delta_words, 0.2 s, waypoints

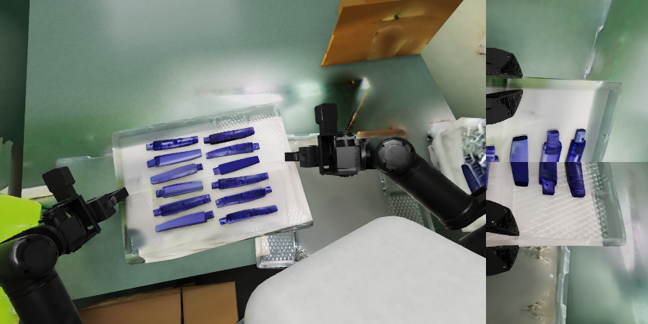R 149 786 321, -32 88 36, 94 27 20, 12. L -366 787 205, 4 82 57, 92 -25 29, 14. Camera 859, 0 93 36, 100 0 0

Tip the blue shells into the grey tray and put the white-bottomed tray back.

R right 33 up 9 away 13 tipleft 2 close 12 L right 67 up 8 away 33 tipaway 1 cw 3 tipright 2 close 14
